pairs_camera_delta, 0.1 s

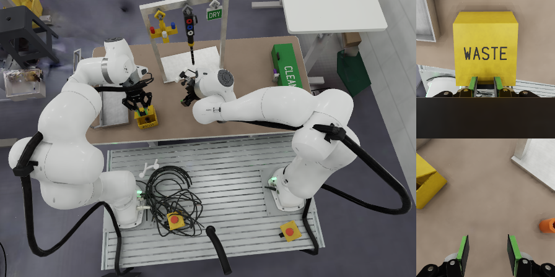R -107 -200 1168, -51 7 86, 52 -77 37, 55. L -307 -124 1120, 11 70 71, 96 -25 9, 28. Camera 1127, -1 -34 -94

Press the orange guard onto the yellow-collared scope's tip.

R: position x=+18 y=-11 z=+8 rotation rx=+0.5 ry=-3.1 rz=-1.9 grip=-1 | L: position x=+1 y=+9 z=+4 rotation rx=+5.3 ry=-1.4 rz=+0.4 grip=-28
